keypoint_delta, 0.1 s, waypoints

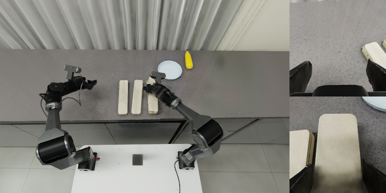R 65 751 501, -13 75 64, 98 19 -2, 56. L -292 675 497, 38 58 72, 92 -15 -37, 72. Camera 826, 2 86 51, 100 -2 0

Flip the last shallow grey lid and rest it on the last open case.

R494526505517503503498487512 L487510494485522500475496505
